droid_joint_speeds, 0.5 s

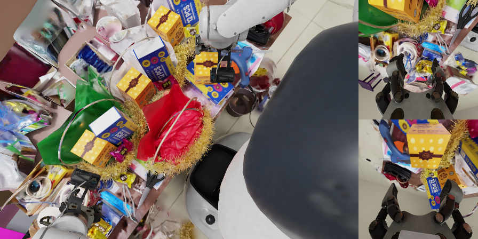R joints 31 -32 -39 -123 -33 -57 67, 331 -283 210, 8 -22 -97, 81 58 -6, 111. L joints 78 -37 -83 -116 37 -49 -84, 368 327 192, 24 -13 -96, -94 -30 -19, 66. Camera 219 69 975, 9 -12 -99, -82 -58 0

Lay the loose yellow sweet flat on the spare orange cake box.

[0.47, -0.34, -0.69, -0.16, -1.27, 0.00, -1.24, 0.09, -0.52, 0.43, 1.04, -0.17, 0.75, -0.27, 0.68, 0.45]
